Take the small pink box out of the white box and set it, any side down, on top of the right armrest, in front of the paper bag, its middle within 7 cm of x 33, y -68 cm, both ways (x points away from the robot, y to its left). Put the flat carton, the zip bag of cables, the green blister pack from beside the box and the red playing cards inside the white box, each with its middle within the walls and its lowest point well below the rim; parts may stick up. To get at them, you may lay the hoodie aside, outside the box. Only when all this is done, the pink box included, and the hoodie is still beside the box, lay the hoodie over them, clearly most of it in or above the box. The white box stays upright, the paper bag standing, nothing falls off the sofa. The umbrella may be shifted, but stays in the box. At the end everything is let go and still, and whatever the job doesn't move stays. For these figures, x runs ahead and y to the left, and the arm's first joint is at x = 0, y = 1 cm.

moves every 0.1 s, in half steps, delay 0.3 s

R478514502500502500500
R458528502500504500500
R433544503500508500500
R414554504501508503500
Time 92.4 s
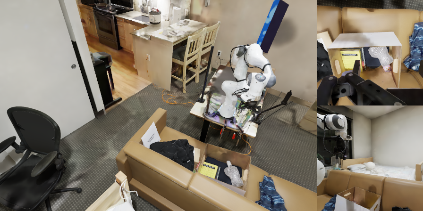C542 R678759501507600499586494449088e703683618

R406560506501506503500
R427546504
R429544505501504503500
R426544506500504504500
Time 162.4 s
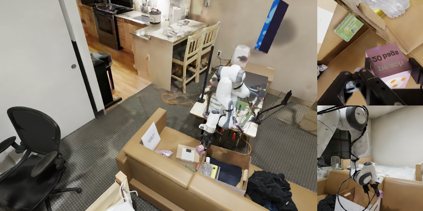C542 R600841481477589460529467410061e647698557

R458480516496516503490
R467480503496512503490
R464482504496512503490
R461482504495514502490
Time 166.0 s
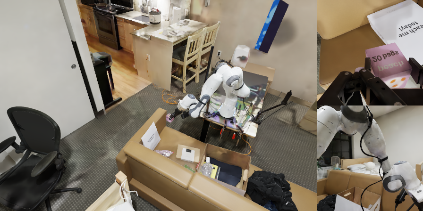C542 R536835569453588509432471433061e641701559

R405512499504512505490
R414514483504506505490
R412522487505506503490
R408530490505508503490
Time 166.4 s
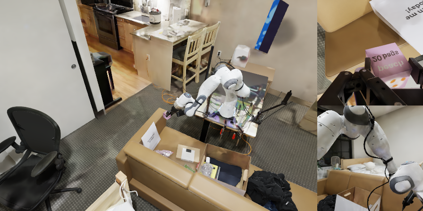C542 R529834578454588515424471441061e639705556

R402534497505512503490
R413534485507506504490
R413548481505498503490
R413564481505490503490
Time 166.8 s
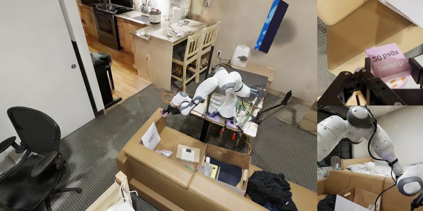C542 R522835587456587521418471451061e635710554

R411574484504488502490
R416572478502486501490
R420572471500484500490
R426568460500482500490
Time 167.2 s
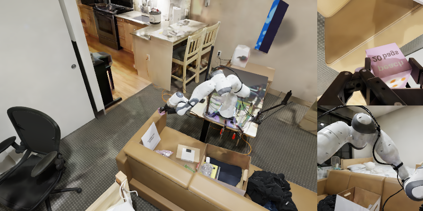C542 R515838595457586526415471457061e630718553

R432564453500480500490
R437560448500480500490
R443556445500480500490
R447552442500478500490
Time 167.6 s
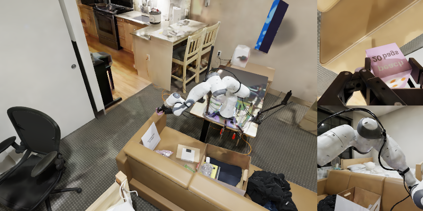C542 R509844602457586528414471459061e623724556

R450548441500478500490
R452546441500478500490
R453544443500480500490
R453544443500480500490
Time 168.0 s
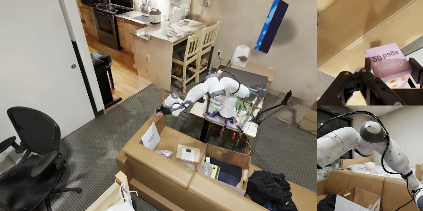C542 R506848604458586528414471459061e620728558

R457542441500480500490
R460540435500480500490
R463536433500478500490
R464534431500478500490
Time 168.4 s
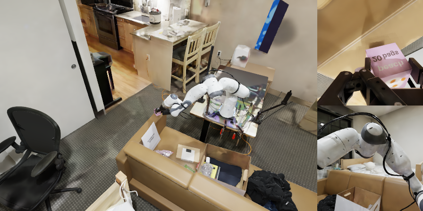C542 R504850605457586528414471459061e619730559

R466532432500480500490
R465530434500480500490
R468524442500482500490
R468512458501488503490
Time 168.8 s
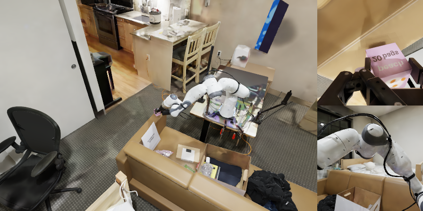C542 R504851605457586528414471458061e618731559

R474500477501492503490
R482494491
R492494498
R497494501
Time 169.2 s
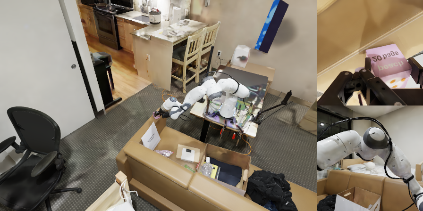C542 R501855598456587524417472452061e617735559

R502496501
R505496498
R505498498
R505498498
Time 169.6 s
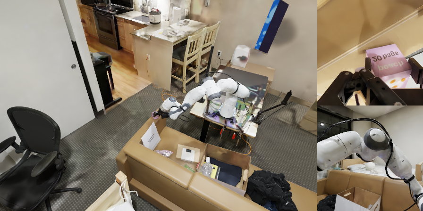C542 R499855597455586524418471451060e616736559

R505498498
R505498498
R505498498
R507498499
R507498499
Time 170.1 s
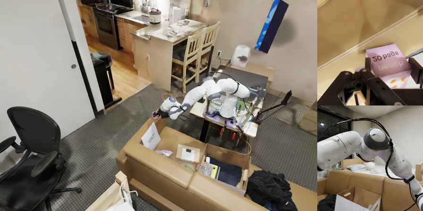C542 R499855597455586524418471450060e616736559

R507498499
R507498499
R505498498
R505496498
R504496497
R504498497
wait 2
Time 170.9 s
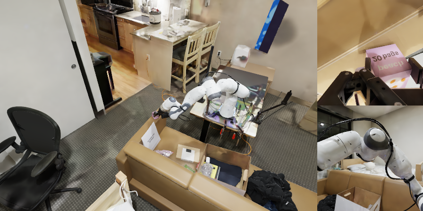C542 R499855598455586524418471450060e616736559

hold
R500500500500500500518
R499500502500500500518
R497500501500500500518
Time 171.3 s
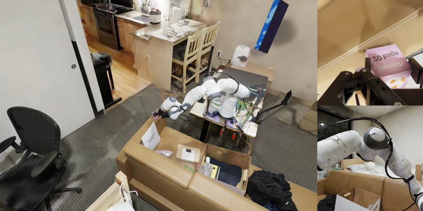C542 R500855597455586524418471451060e617735559

R499500502500500500512
hold
hold
hold
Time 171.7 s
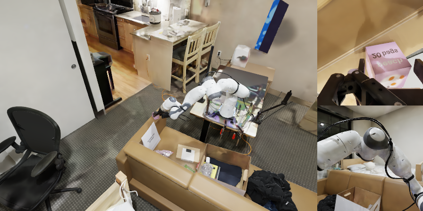C542 R500855597455586524418471451077e617735559

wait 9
R506476497
R516452491
R546426468500500500490
R576408447500500500490
R587420440500500500479
R584440445500500500487
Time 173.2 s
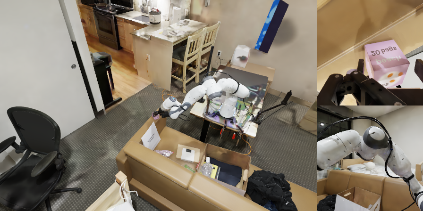C542 R500852597455586524418471451077e618733559

R571460461500502500489
R552472478
R537476490
R524476493
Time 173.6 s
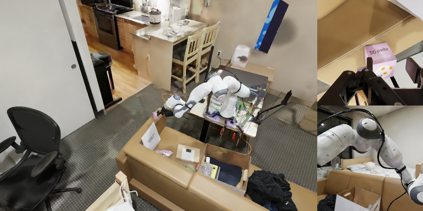C542 R509842588455587523418471450055e626722554

R517476493
R514474491
R512474490
R512474490
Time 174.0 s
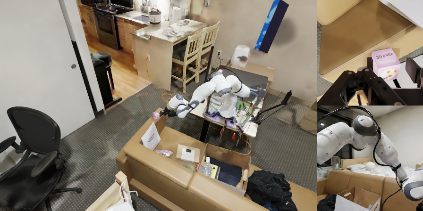C542 R515841586457587523417472451055e630718551

R506476492502500505500
R503478495502500505500
R498480499502500505500
R496482500503500506500
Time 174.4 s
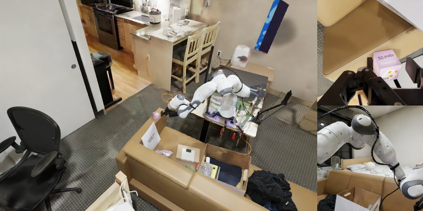C542 R518840584457588523417472451055e632717550

R495482502503500506500
R494482499503500506500
R494486499
R496490498
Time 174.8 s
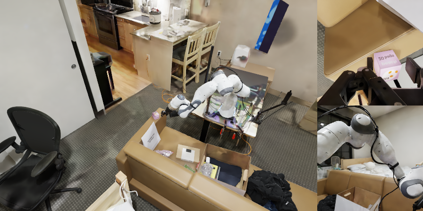C542 R519839584457588523417472451055e633716550

R498496499
hold
hold
hold
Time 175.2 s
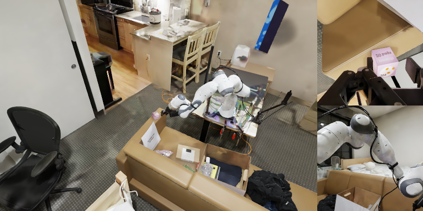C542 R518837584455586524418471450055e634716549

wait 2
R502504501e496500503
R507516504500498496500e494504503
R514534508501494489500e488508505
R524556510501488480500e481514510
R535580512502482471500e472522514
R544604515500478466500e460532520
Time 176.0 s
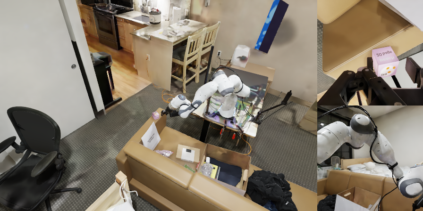C542 R519837584455586524418471451055e634716549

R552620517498474461500e454540523
R560634514496468457500e447548526
R569644507491464452500e443554531
R575652499485462451500e439560538
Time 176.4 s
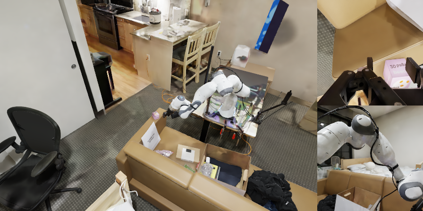C542 R526847586465591523418482445055e632717550

R584656491479458450500e436564543
R594656482472456451500e436568548
R600652470465456452500e437570555
R605646456456454454500e439572558
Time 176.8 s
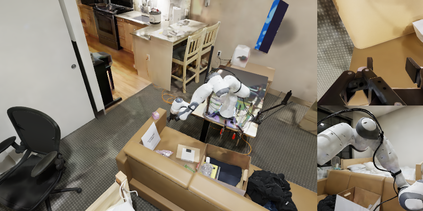C542 R539866588485597516426500432055e626722554

R608636442447454458500e441574564
R606626429440456464500e444576567
R603612417435458470500e446576571
R596598406432462475500e451576576
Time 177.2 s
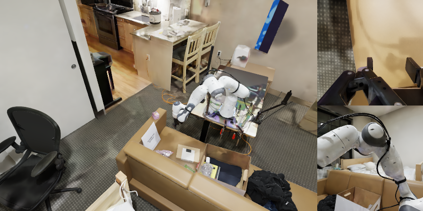C542 R558886584509600501444506418055e618730560

R588580395426466481500e457574577
R577564389422470488500e461574577
R563548386421474494500e466572577
R550534386422478502500e470570577
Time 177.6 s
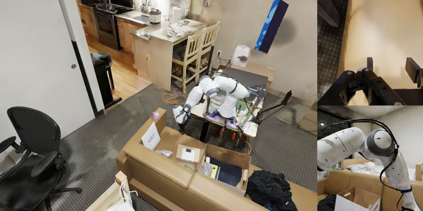C542 R577900573529593477462489408055e612737569

R538520386424484507500e476566575
R526508392426490511500e480564571
R514500401432494513500e483560566
R502494411438498514500e487556559
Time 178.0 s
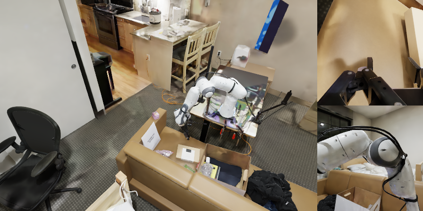C542 R589905557540578451475458413055e608744578

R494492422445500514500e490552553
R490492434452502513500e492548545
R487494448460504511500e494544537
R486498463470506509500e496536529
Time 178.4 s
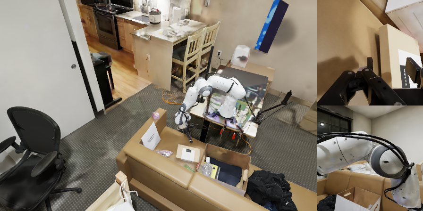C542 R594903543540562432483432428055e606750586

R486504475478508507500e497530523
R486508484486508506500
R487508486489506503500
R486508488489506503500
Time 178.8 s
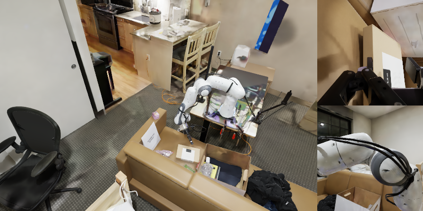C542 R594901537539552424487422439055e605752589

R488508489490506502500
R490510493492506502500
R493508496495504502500
R496506498
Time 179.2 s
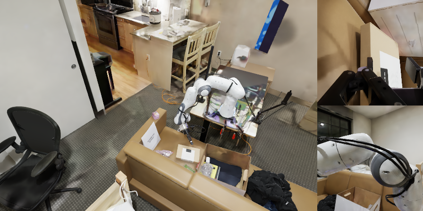C542 R594901536538551423487420441055e605753590

hold
hold
R501496498
R501496498
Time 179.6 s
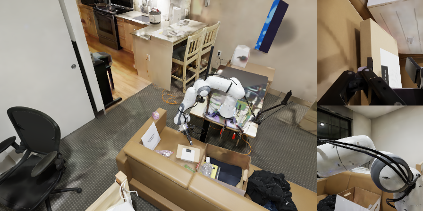C542 R593902535535549420487418444055e605756591

hold
R504498502
R504498502
R504498502
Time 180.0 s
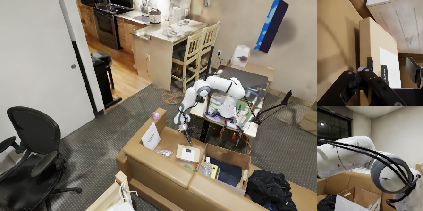C542 R592902535535548420487418445055e605756592

R504498502
R504498502
R504498502
R504498502
R504498502
R504498502
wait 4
R498502504
hold
hold
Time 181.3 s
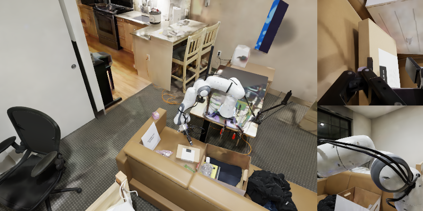C542 R593902535536548420487418445055e605756591

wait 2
R498516499
R499532497501502498500
R499548497
R499560497
R496562495
R492558489
R489550483
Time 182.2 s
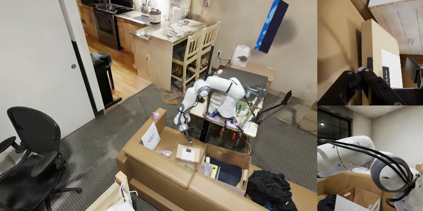C542 R593904535536549421487419443055e605757591

R487540482
R485530476
R486524475
R485520474
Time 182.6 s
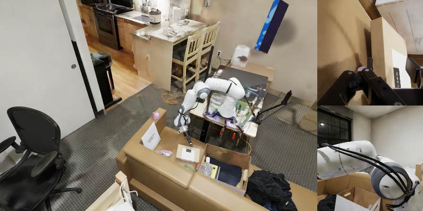C542 R594909535536549421487419443055e605762590

R486518472
R486518475
R488518480
R491518484
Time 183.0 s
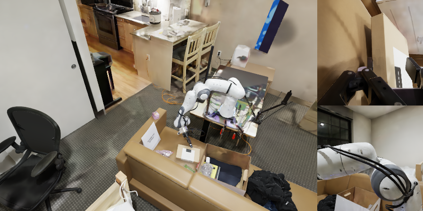C542 R593910533536550421487419443055e605763589

R491518486
R491518486
R491518486
R493512492
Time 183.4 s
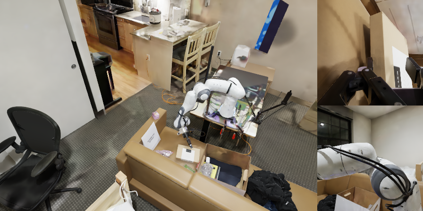C542 R593910532536550421487419443055e605764588

R496506498
R496504503
R496504503
R496504503500502500460
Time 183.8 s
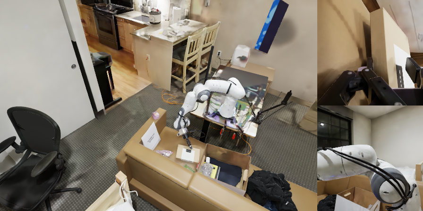C542 R592912530536549421486419443055e605766588

R496504503500502500460
R497504501497502501460
R497496494496500500460
R498492487496498500466
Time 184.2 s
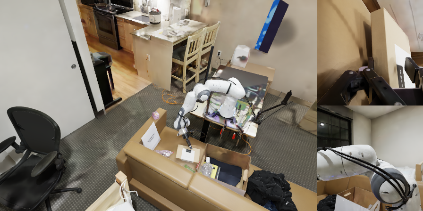C542 R592912530536550421486419443047e605766588

R496490486495498502468
R496490486495498502468
R496490486495498502468
R496490486
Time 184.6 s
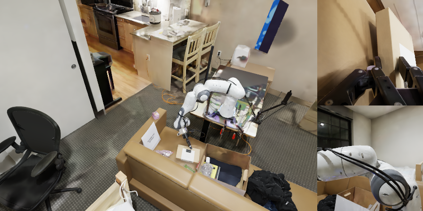C542 R592914532535550421485420442033e605766589

R496490486
R496490486
R496490486
R496490486
R496490486
R496490486
R496490486
R492474485
R491458484
R484430480
R477402479
R470374475
R467350473
R465336477496498498470
R477334492499498497474
R483330498500496496477
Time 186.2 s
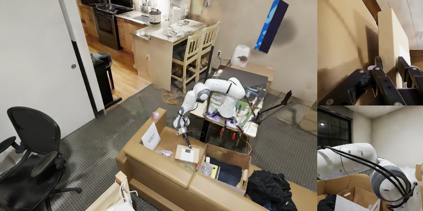C542 R589908530534550421486419443029e605762588

R487326500498496495477
R487324500498494495477
R488324501500494496490
R505366507500492496490
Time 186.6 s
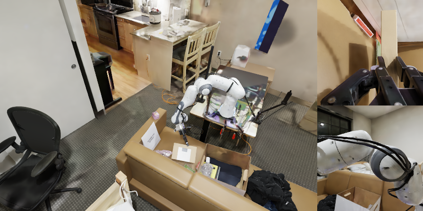C542 R579890526532550420486419444023e606748588

R521408511502490496490
R537446515502490496490
R542468515500490496490
R540474514500492496490
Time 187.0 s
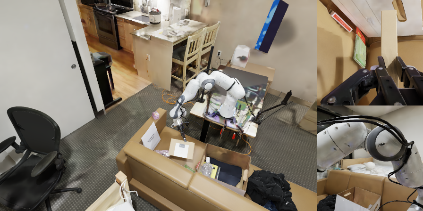C542 R571871524531549419485418445023e609735588

R534472513500492496490
R525470513501492498490
R515474510
R506480506
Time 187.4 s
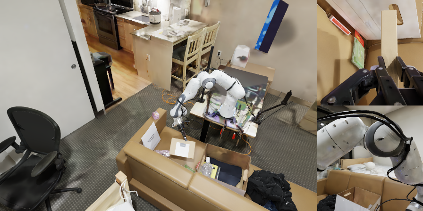C542 R574869524533549419484418444023e610731588

R504492502
hold
R501506498
R498508499
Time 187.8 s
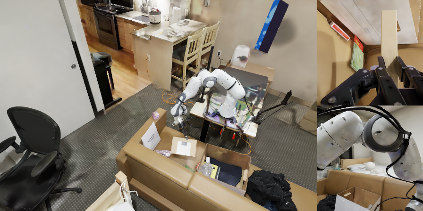C542 R576865526535549420486418444023e611728588

R496508500
R494506499
R494506499
R495506497
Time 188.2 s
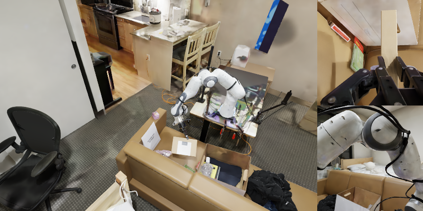C542 R577864526536549421486419443023e612727588

R495506497
R495506497
R495506497
R495504497
R495504497
R496502498
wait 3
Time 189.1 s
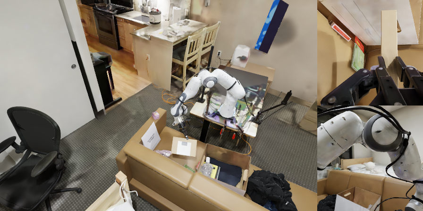C542 R576865526536549421486419443023e612728588

hold
R499472497
R498446495
R498400492
R498358492
R510332485
R526320482
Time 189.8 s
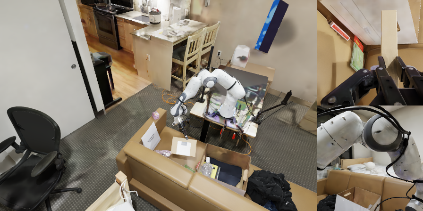C542 R575863525536549420486419444023e612727587

R550340470506492501490
R569364460509482500490
R583398451513470500490
R587426447518462500490
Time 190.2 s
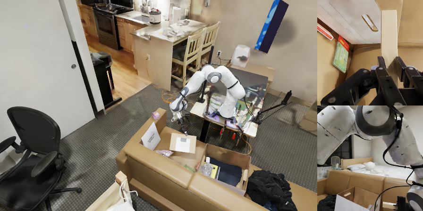C542 R572843521535548419486418445023e619715587

R571452461515470501490
R567464459513470500490
R567470459513470500490
R562472460512470499490
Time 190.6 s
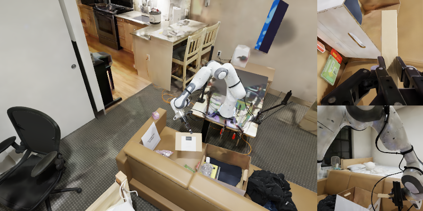C542 R581828513547552428494421439023e628704583

R561470453511470501490
R562468447511468501490
R560470448511468501490
R559468445512466502490
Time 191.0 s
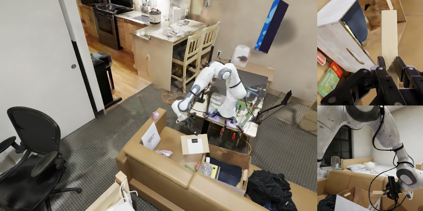C542 R591825505557556440504425434023e631702578

R561468442512466502490
R556470446512468502490
R557470444512468502490
R558472442512466499490
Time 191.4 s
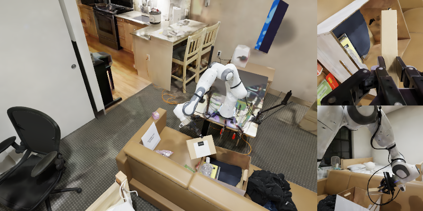C542 R600822496566559454515429431023e633702572

R553476447512468499490
R552478441512468499490
R554482438512466499490
R550484440510468498490
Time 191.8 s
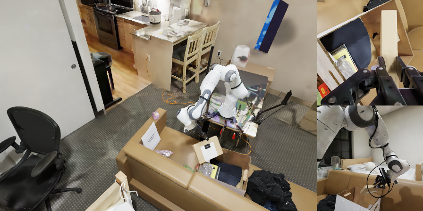C542 R610818487572562470528434430023e636702566

R550486436510466498490
R551486434512464499490
R545486440510468498490
R548492435513464498490
